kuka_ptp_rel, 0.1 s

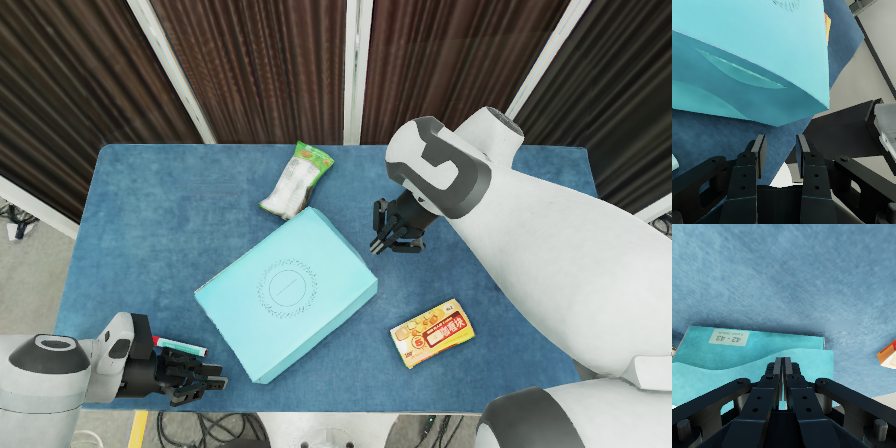R joints 13 30 -5 -110 38 116 -18, 520 -62 92, -35 47 -81, -70 -70 -10, 1. L joints 24 -1 2 -167 -58 122 64, 254 215 90, 4 -78 -62, -54 -54 65, 28. Camera 256 -8 868, 36 4 -93, 9 -100 -1

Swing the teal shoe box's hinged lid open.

R: GRIP(0.0)
L: PTP_REL {A1 0.19, A2 0.05, A3 0.19, A4 0.02, A5 0.20, A6 -0.34, A7 -0.03}
L: GRIP(27.6)
